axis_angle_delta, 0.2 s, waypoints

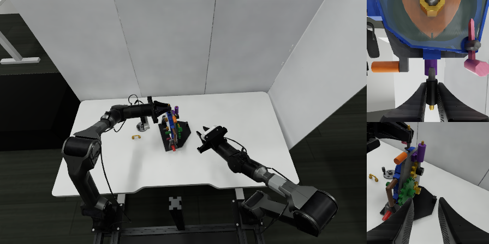R 282 -115 242, 79 52 -33, 58 -80 13, 28. L 408 34 252, 26 -94 -20, 96 27 1, 12. Camera -154 -43 970, 56 1 -83, -2 -100 -2

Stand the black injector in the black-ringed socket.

right position: 0.0 0.0 0.0; rotation: -0.69 -0.65 -0.31 0.1; gripper: 2.8
left position: -0.2 0.1 -0.7; rotation: -0.29 0.84 -0.46 0.8; gripper: 0.0
